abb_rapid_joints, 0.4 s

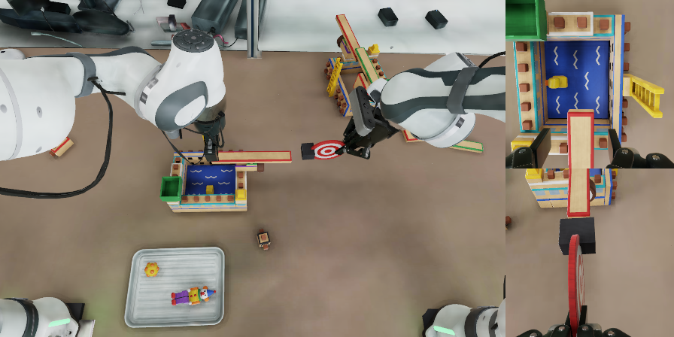R joints -13 6 37 -138 44 145 -103, 450 -239 164, -2 48 -88, 100 3 0, 5. L joints -59 19 15 -112 -6 129 -132, 436 103 183, -1 0 -100, 100 4 -1, 58. Camera 11 -1 904, 45 0 -89, 2 -100 1
T_ROB_R: MoveAbsJ [-12.8,5.7,37.4,-137.7,43.6,144.8,-102.6], vmax, fine, tool0;
T_ROB_R: g_MoveTo 5.4;
T_ROB_L: MoveAbsJ [-58.8,18.6,14.5,-111.6,-6.2,128.8,-132.0], vmax, fine, tool0;
T_ROB_L: g_MoveTo 57.7;

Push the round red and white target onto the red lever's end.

T_ROB_R: g_MoveTo 0.0;
T_ROB_L: MoveAbsJ [-58.6,20.7,14.0,-112.2,-7.0,131.5,-131.7], vmax, fine, tool0;
T_ROB_L: g_MoveTo 57.5;
